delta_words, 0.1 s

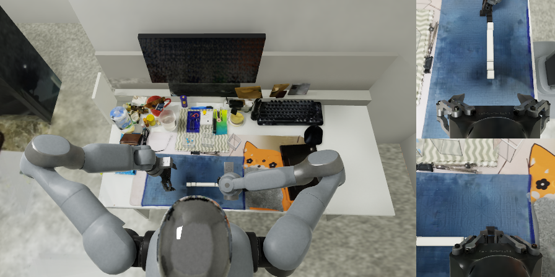R 75 1337 396, 0 94 34, 100 0 -2, 14. L -165 1282 382, 34 94 -1, -1 0 -100, 101. Camera 1357, -1 91 42, 100 1 0

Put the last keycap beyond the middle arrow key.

R down 4 near 1 tipaway 0 close 4 L open 1
